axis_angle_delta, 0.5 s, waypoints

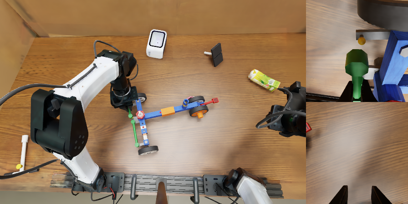R 200 -339 229, 33 -8 -94, -25 -97 -1, 26. L 279 143 104, -26 -5 -96, 24 -97 -1, 8. Camera 42 6 748, 38 5 -92, 2 -100 -5

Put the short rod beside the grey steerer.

right position: 0.0 0.0 0.0; gripper: 2.7
left position: 0.5 0.4 0.0; rotation: 0.67 -0.28 0.69 1.9; gripper: 0.0
